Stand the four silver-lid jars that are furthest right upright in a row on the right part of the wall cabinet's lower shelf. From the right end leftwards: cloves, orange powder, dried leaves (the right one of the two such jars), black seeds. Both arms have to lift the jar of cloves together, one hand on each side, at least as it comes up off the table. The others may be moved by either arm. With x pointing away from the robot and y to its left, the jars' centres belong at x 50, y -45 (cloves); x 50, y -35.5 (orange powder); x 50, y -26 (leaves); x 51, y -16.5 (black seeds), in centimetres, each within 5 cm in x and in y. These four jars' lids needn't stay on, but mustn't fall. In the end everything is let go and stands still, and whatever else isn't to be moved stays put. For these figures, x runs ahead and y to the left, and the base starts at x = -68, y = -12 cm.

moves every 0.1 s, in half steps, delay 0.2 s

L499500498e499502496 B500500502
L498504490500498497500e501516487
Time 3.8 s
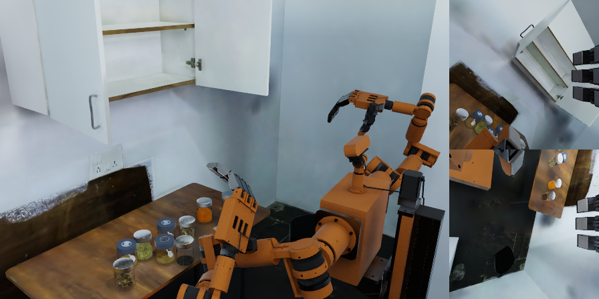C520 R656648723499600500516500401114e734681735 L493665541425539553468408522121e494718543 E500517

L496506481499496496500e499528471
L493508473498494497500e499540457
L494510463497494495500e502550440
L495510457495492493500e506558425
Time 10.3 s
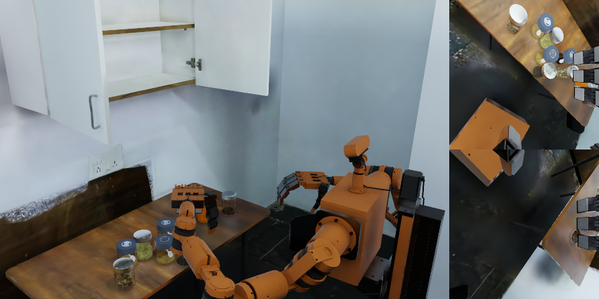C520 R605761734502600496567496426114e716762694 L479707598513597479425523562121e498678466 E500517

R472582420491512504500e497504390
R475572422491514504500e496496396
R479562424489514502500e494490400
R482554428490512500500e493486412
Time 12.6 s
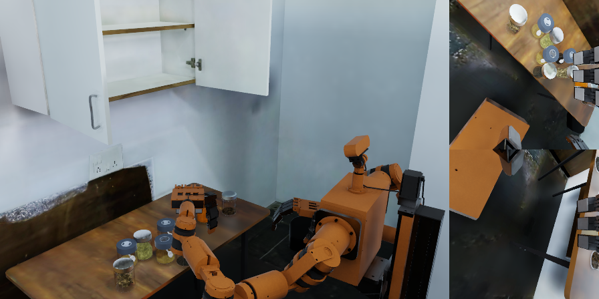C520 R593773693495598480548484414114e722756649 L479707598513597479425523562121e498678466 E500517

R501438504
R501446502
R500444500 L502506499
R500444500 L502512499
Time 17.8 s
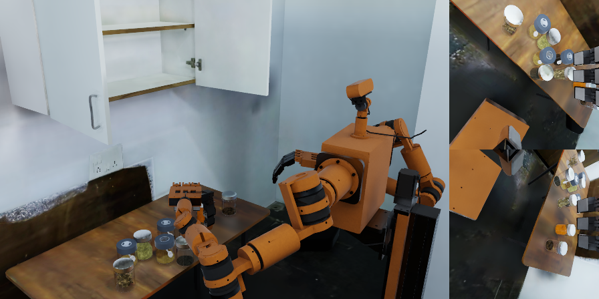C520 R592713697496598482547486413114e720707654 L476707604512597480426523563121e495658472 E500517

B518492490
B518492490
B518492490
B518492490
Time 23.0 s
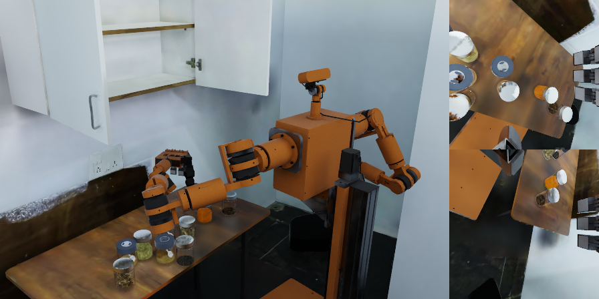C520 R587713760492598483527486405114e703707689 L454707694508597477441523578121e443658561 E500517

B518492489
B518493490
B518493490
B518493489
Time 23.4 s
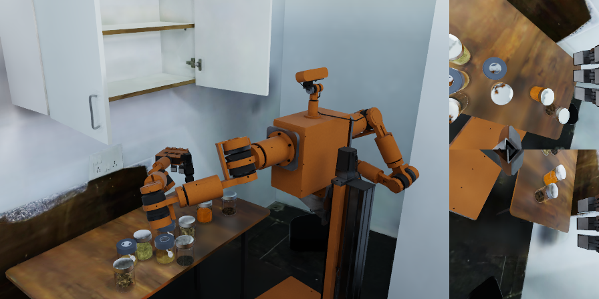C520 R588713765491598483525486404114e702707692 L453707702507597477443523579121e440658570 E500517

B518492490
B518492490
B518492490
B518492490
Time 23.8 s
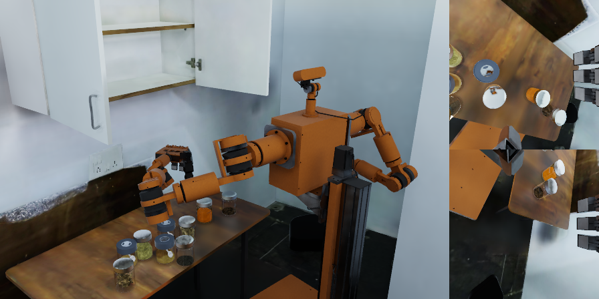C520 R588713769491598483523486404114e702707695 L453707708507597477444523580121e437658576 E500517

B518492490
B518492490
B518492490
B518493490
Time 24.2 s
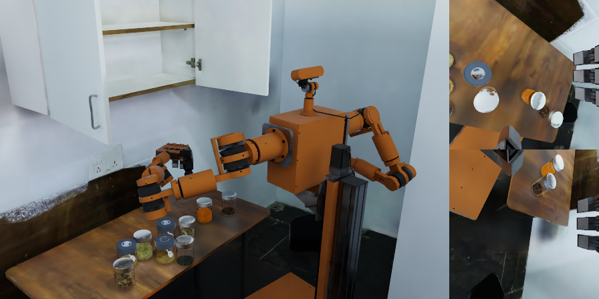C520 R589713774491598483522486403114e701707698 L452707715506597477446523581121e434658584 E500517

B518493490
B518493490
B518492490
B519492490
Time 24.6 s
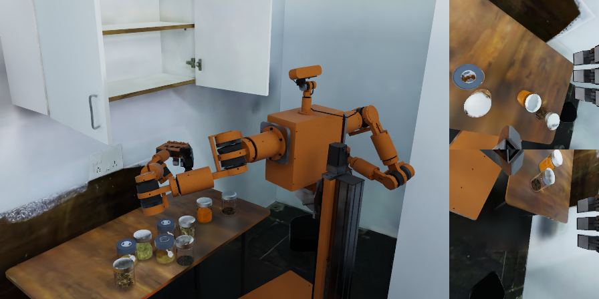C520 R589713779491598484520486403114e700707701 L452707723506597477447523582121e431658591 E500517

B519492489
B519492489
B518492490
B518493490
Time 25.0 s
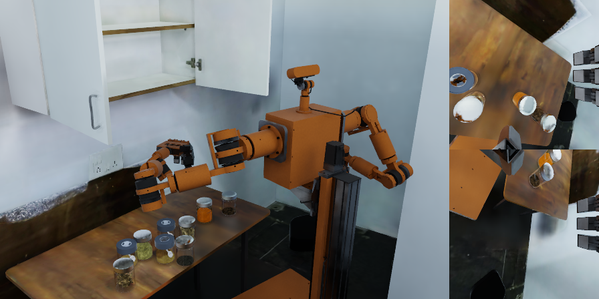C520 R590713784490598484518486403114e699707704 L451707730506597477448523583121e429658599 E500517

B518493490
B518493490
B513494492
B509496495
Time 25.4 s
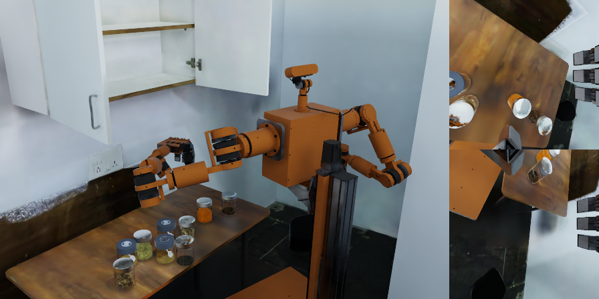C520 R590713789490598484517486402114e698707706 L451707737505597477450523583121e426658606 E500517

B505498497
hold
hold
hold
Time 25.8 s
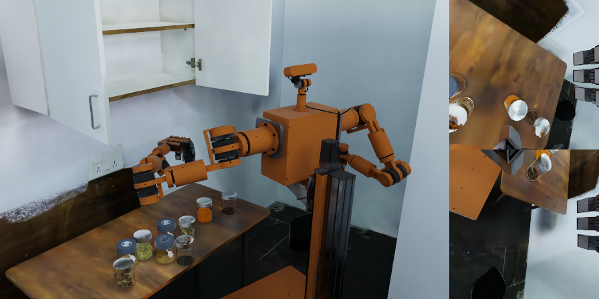C520 R591713791490598484516486402114e698707708 L451707741505597477451523584121e425658611 E501518

E640580
E640580
E594533
E526504
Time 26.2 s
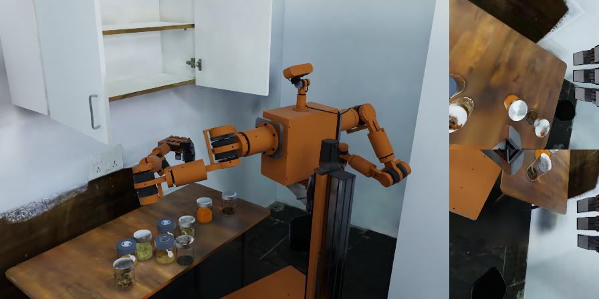C520 R591713791490598484516486402114e698707708 L451707741505597477451523584121e425658611 E511527

hold
hold
L507506505e499504507
L526526516501506502500e500522522
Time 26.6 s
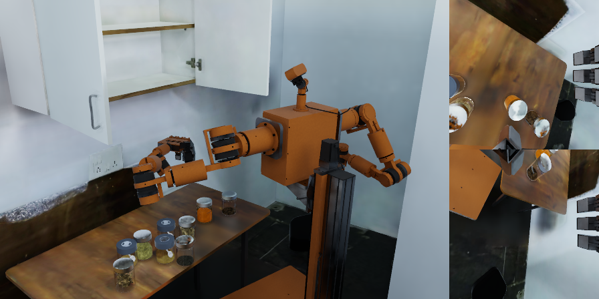C520 R591713791490598484516486402114e698707708 L451707741505597477451523584121e425659612 E528533

L553552529504512503500e504546538
L578572539507516501500e514570549
L600584543510516497500e527592554
L618594543512514494500e543608550
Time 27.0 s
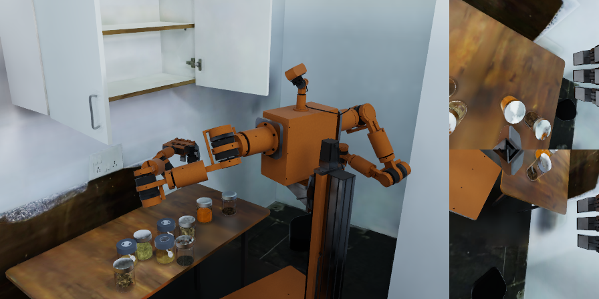C520 R591713791490598484516486402114e698707708 L458714746501598479455519587121e426665617 E528533

L627592539512508489500e561616541
L627582534512502487500e575614529
L620574524510498484500e583604518
L600564516508496485500e582586508
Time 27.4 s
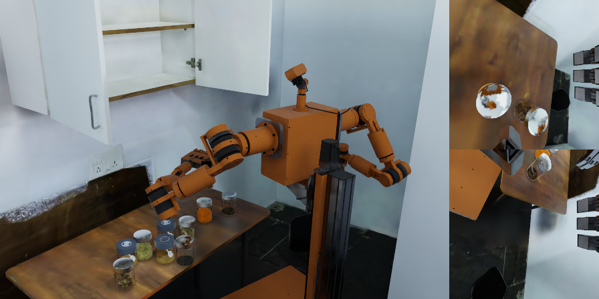C520 R591713791490598484515486402114e698707708 L482734756503599489463512592121e436687626 E528533

L574546509505494488500e568562501
L545528504502496495500e544536498
L518508500e517514498
hold
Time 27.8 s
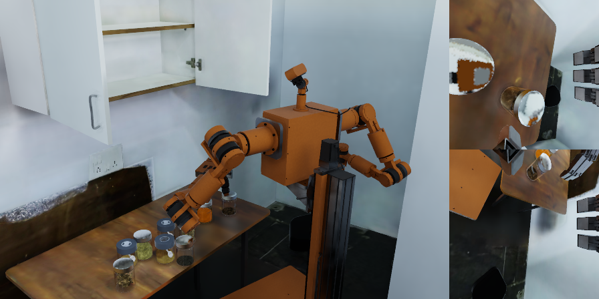C520 R591713791490598484515486402114e698707708 L501747759512599494461510592121e450703628 E528533

hold
hold
hold
R496506497e499502503
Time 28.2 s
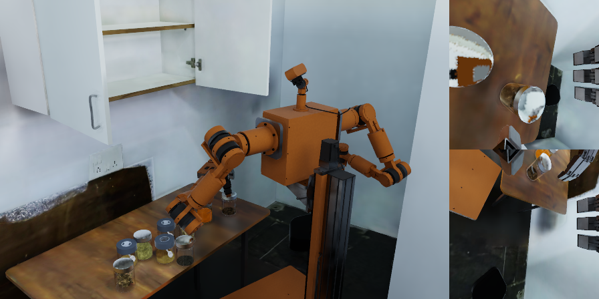C520 R591713791490598484515486402114e698707708 L502747759512599494461510591121e452705628 E528533

R484524490498494501500e495506507
R465548480494484501500e487516518
R449568465492478502500e481522525
R437586456494476501500e480524526
R428594442495472503500e476526532
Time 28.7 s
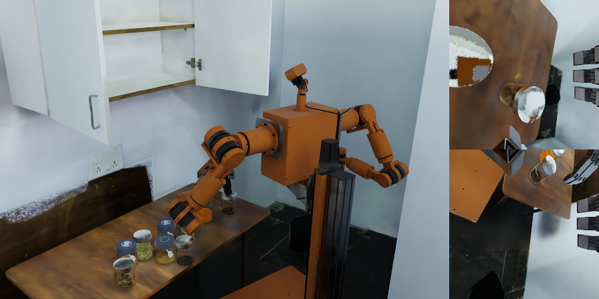C520 R585724788492598481524483404114e696710711 L502747759512599494461510592121e452705628 E528533

R424602433496470505500e474528538
R426604430497470504500e472528541
R433604431499472503500e472526541
R445600436501476502500e473524543
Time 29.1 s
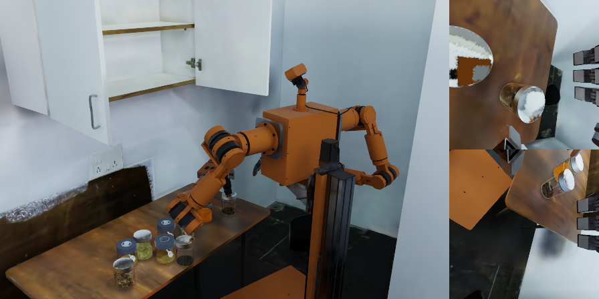C520 R572743777495597478542482411114e691715717 L502747759512599494461510592121e452705628 E528533

R458598445503480501500e475520540
R468588455504482500500e476516537
R480576465505486497500e481512532
R487554480506492499500e486508525
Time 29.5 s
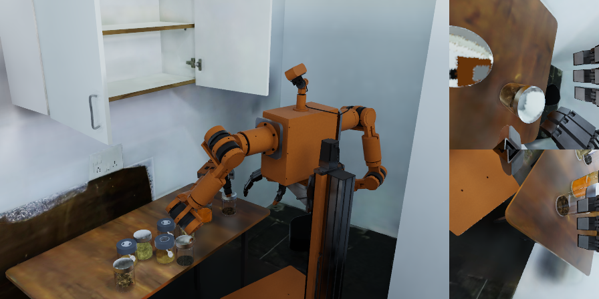C520 R561765764498598480557484419114e686719725 L502747759512599494461510592121e452705628 E528533

R495532489e491504513
R498510496e496502505
hold
hold
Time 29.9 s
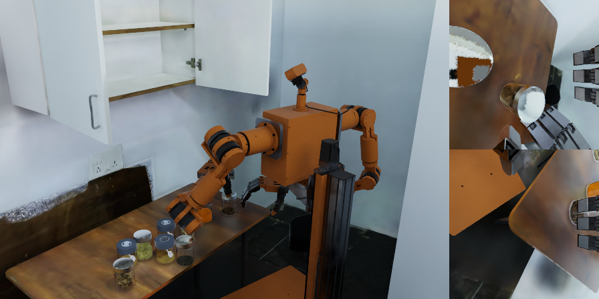C520 R559776760500598483561486422114e683721730 L502747759512599494461510592121e452705628 E528533

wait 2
R497498499 L504510498499500498467
R496498500500498500500 L505518497501500497467
R496500500 L505522497502500499507
R496500500 L504522498
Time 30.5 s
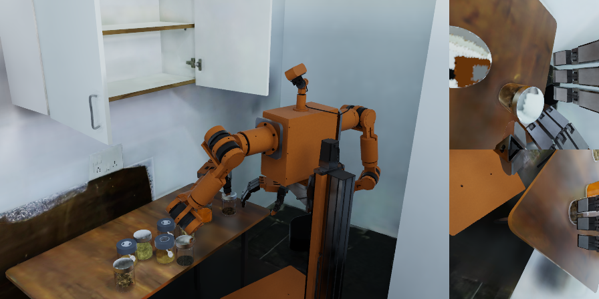C520 R558775760500598483561486422114e683721730 L501749759512599494461510591091e453705629 E528533

R496498500 L504524500
L502526499
L500526500
L500524500
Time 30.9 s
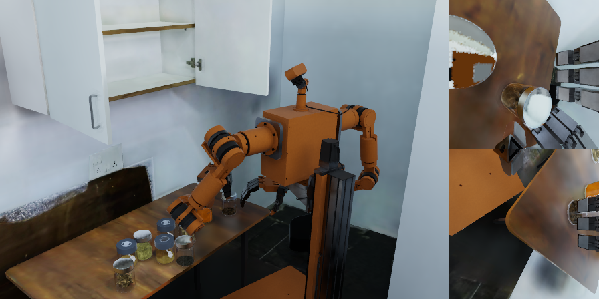C520 R558775760500598483561486422114e683722731 L502753759513599495461510591089e454706629 E528533

R497498499 L500522500
L501520502
L501512502
L502510499
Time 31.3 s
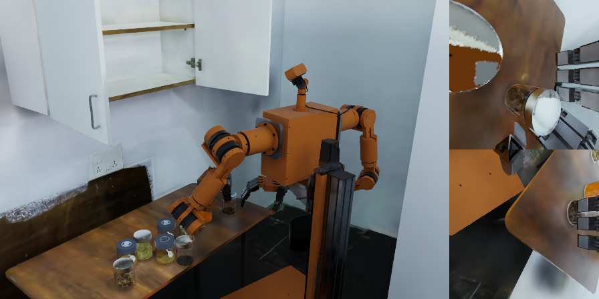C520 R558775760500598483561486422114e682722731 L502759759513599495461510591089e455707630 E528533

L500514500
R498500501 L500516500
L500512500
L502510499
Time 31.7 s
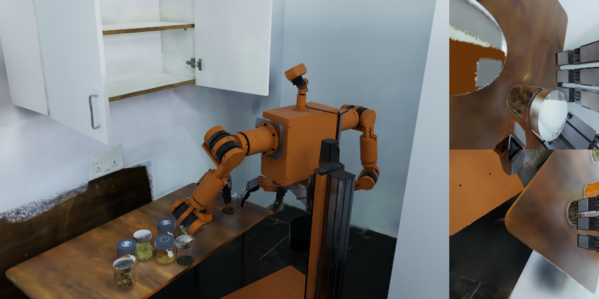C520 R557775760500598483561486422114e682722731 L502761759513599495461510591089e456708631 E528533

L500510500
L500510500
L500508500
L501508502
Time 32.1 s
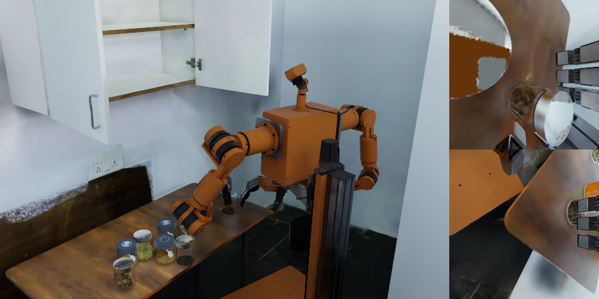C520 R557775760500598483561486422114e682722731 L502764759513599495461510591089e456708632 E528533

R498498501 L501506502
L500506500
L500506500
L502504499
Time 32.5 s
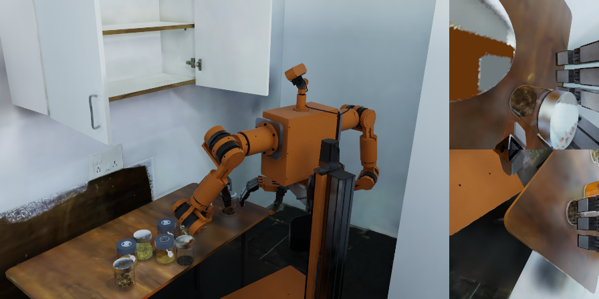C520 R557775760500598483561487422114e682722731 L502766759513599495461510591089e457708633 E528533

L500504500
L500504500
L500504500
hold
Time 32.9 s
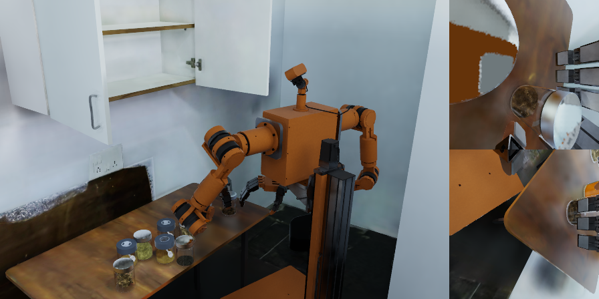C520 R557775760500598483561487422114e682722731 L502767759513599495461510591089e457709633 E528533

L500504500
R497500499 L501502502500500500475
R496500500 L502500504500500500475
R496498500 L502500504500500500493
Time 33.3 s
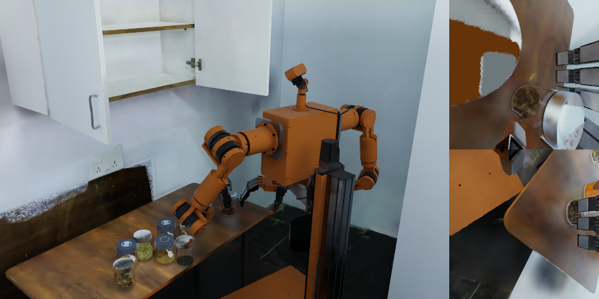C520 R557775760500598483561486422114e682722731 L502767759514599495461510591062e458709634 E528533

R496500500 L502498504500500500490
R496500500
R496498502 L501500502
hold
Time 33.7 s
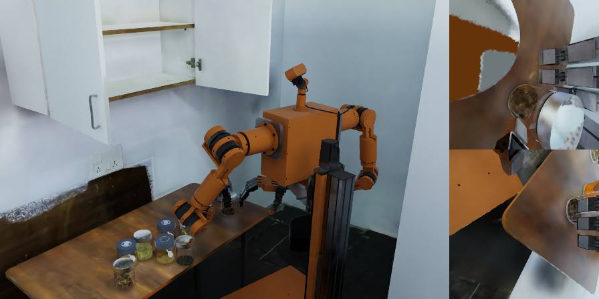C520 R556775760500598483561486422114e681722731 L503768759514599494461511591054e458709634 E528533

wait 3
R497500499
R496500500
R496500500
R496500500
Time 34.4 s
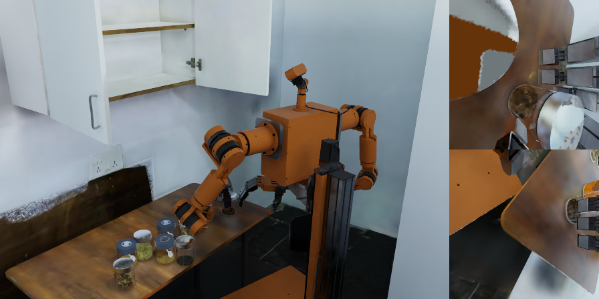C520 R555775760500598483561486422114e681722731 L503768759514599494461511591053e458709634 E528533

hold
R497498499
R495500498
R496500500
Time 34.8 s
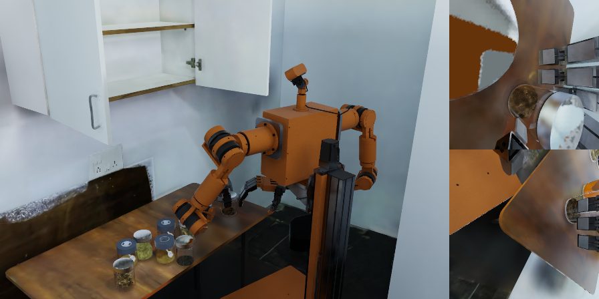C520 R555775760500598483561486422114e680722732 L503768759514599494461511591053e458709634 E528533

R496498500
hold
R496500500
R494500501
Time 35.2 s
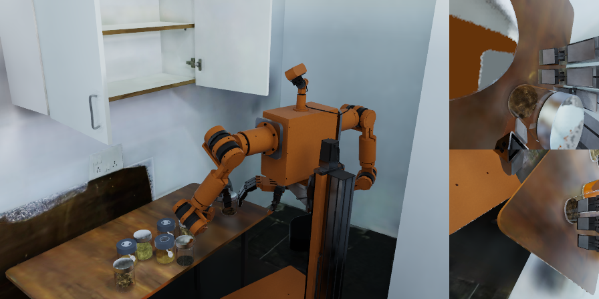C520 R554775760500598482561486422114e679722732 L503768759514599494461511591053e458709634 E528533

R496500500
R496500500
hold
R496498500
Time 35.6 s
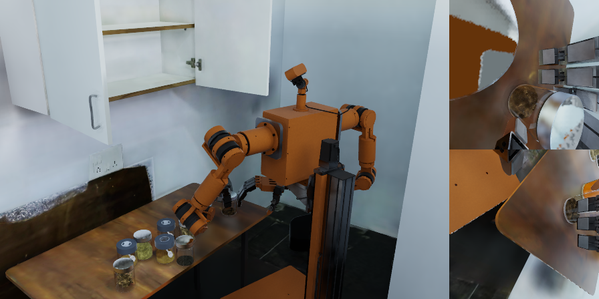C520 R553775760500598482561486422114e679722732 L503768759514599494461511591053e458709634 E528533

R496498500
R496500500
R496500500
hold
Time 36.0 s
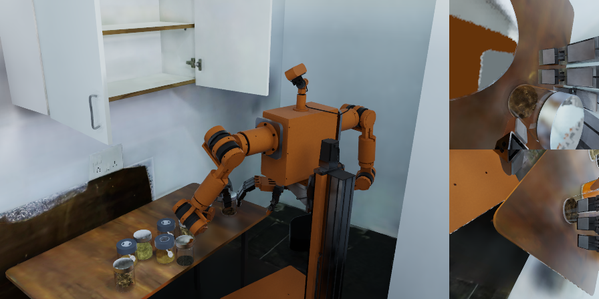C520 R552775760500598482561486422114e678723732 L503768759514599494461511591053e458709634 E528533

R496500500
R496500500
R500500500
R500500500
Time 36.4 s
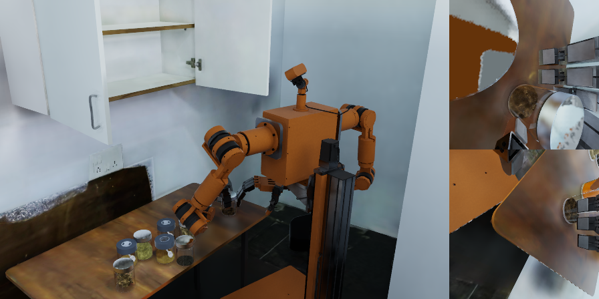C520 R551775760500598482561486422114e677723732 L503768759514599494461511591053e458709634 E528533

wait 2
R498500501
R496500500
R496498500
R500500500
R500500500
hold
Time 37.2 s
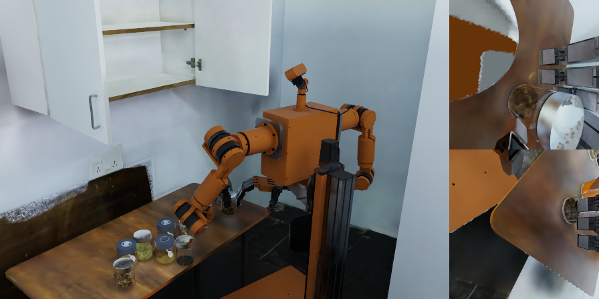C520 R551775760500598482561486422114e677723732 L503768759514599495461510591053e458709634 E528533

hold
R497492499 L500498500
R494484501 L500494500
R494470501 L500476500
R496456500 L500460500
R496438500 L500442500
R496428502 L500426500
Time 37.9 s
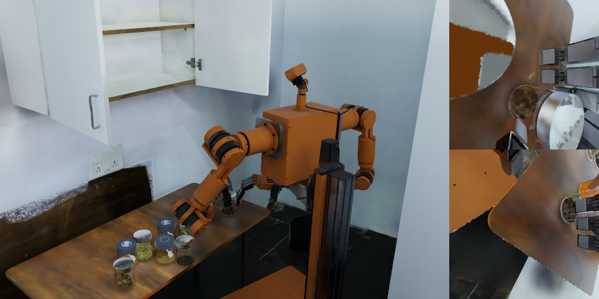C520 R550771761501598483561486422114e678723733 L502766759512599494461511591053e457708633 E528533

R498420501 L502418499
R498416501 L500414500
R500422500 L500418500
R501428502 L501426497
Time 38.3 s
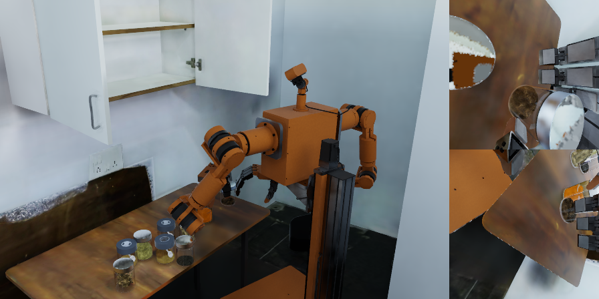C520 R549755761500598482561485422114e683722737 L502750759512599494460510591053e454706629 E528533

R499458503 L502458499
R499490503 L502490499
L502496499
hold
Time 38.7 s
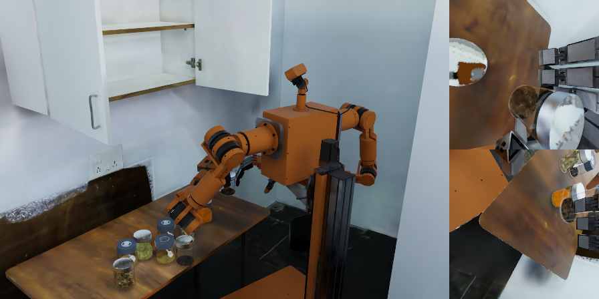C520 R549744761500599483561487422114e687722744 L501738760511599495460509591054e451705627 E528533

hold
L482474500493500499500
L461450502486500498500
L465424515491502500500
L476404528498504501500
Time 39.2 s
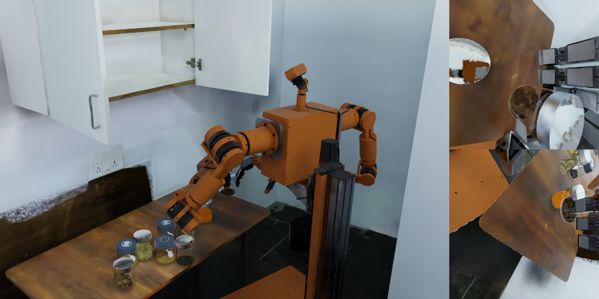C520 R549743760500598482562486422114e687722744 L500736759513599490461515591054e449702628 E528533

L480396531501504502500
L479396529501504502500
L479392529
L477396525
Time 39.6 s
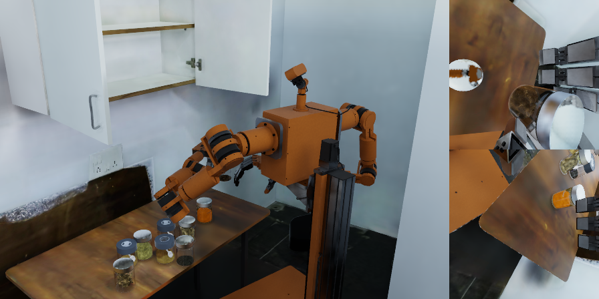C520 R549744760500598482562486422114e687722744 L495713765513598487464517592054e438690636 E528533

L478394522
L477396521501502502500
L476396519e463406525
L473388518
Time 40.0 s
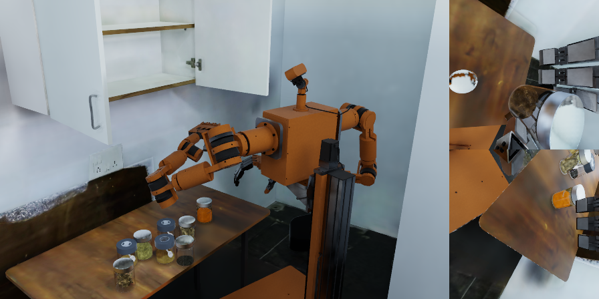C520 R549744760500598482561486422114e687722744 L491691770513598487465517592054e430674643 E528533

L475392513501496502500
L476388510503492501500e487438509
L478390505503488501500e493458508
L479394502501486502500
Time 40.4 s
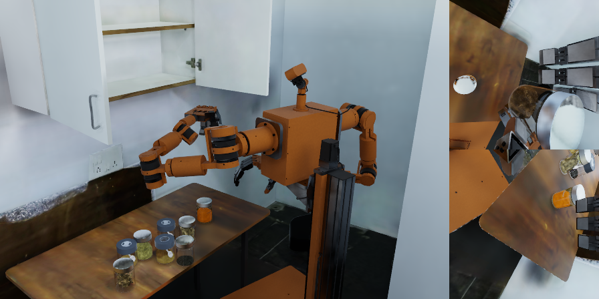C520 R549744760500598482561486422114e687722744 L486671772513598487463517591054e424658647 E528533

L477396503501484502500
L478394505500482500500
L475396508501478502500
L475394513501476502500e508462538
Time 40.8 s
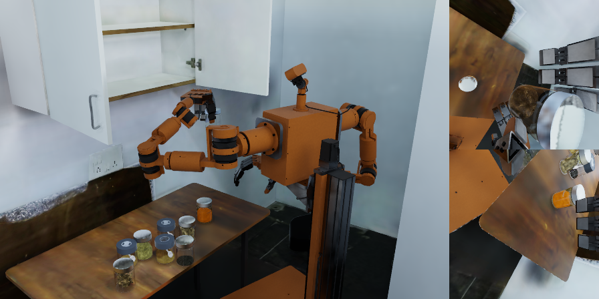C520 R549744760500598482561486422114e687722744 L481646773515598488452518586054e423648650 E528533

L479416511501470502500
L484440508500464500500
L485452510501462502500
L488460508500464504500
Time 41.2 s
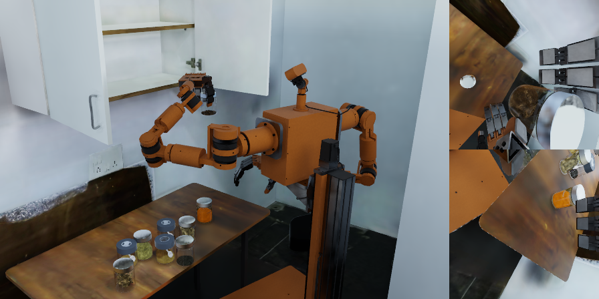C520 R549744760500598482561486422114e687722744 L477628775518598492434518573054e425641658 E528533

L490462507499464503500
L488464508501464502500
L491464509501464502500
L490462512501464502500
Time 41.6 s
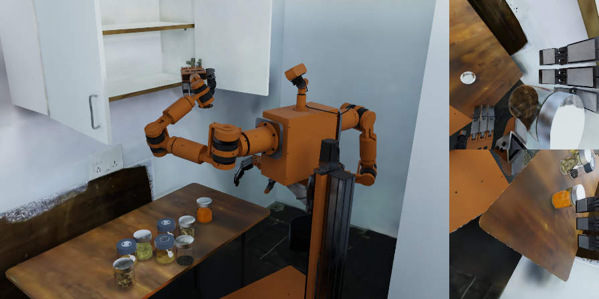C520 R549744760500598482561486422114e687722744 L474621777518598496418517555054e429634666 E528533

L489458514501464502500
L488458515501464502500
L478444522501466502500
L470430529500470500500
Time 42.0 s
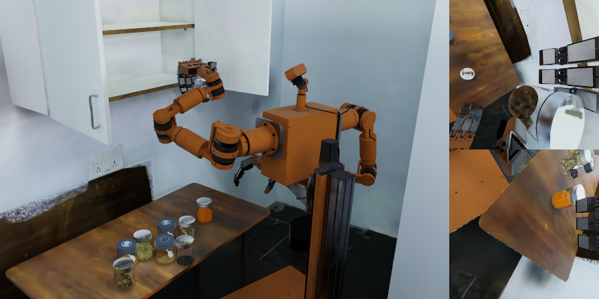C520 R549744760500598482561486422114e687722744 L472614780518598501407517531054e437622676 E528533

L462424540500484500500
L459420548
L456420558500508500500
L459426561500514500500
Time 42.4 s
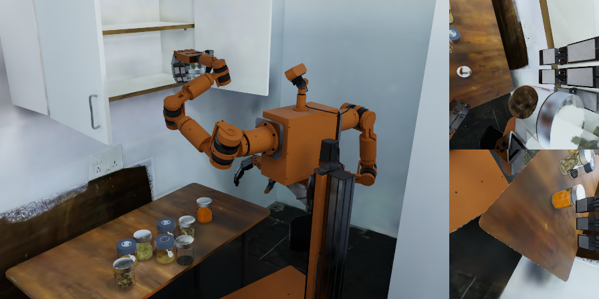C520 R549744760500598482561486422114e687722744 L464597789517598504403516515054e448609682 E528533

L480458535502510499500
L500488509
hold
hold
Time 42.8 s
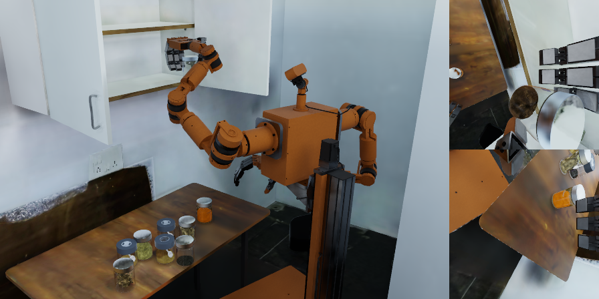C520 R549744760500598482561486422114e687722744 L458588796518598504404517521054e451605683 E528533

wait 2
L490500507
L480500514
L478500518
L480500519
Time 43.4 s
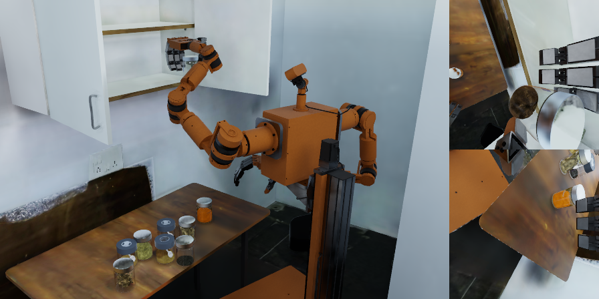C520 R549744760500598482561486422114e687722744 L457587797518598504404516522054e451605683 E528533

L480502519
L485502514
L483500515
L481500516
